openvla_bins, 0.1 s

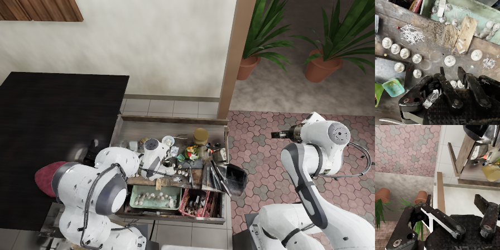R 444 43 950, -3 5 100, -100 8 -4, 88. L -162 273 1246, 2 54 84, -96 23 -13, 35. Camera 1240, -2 -54 -84

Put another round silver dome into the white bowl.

128 128 128 128 128 128 255 128 130 129 128 128 129 101
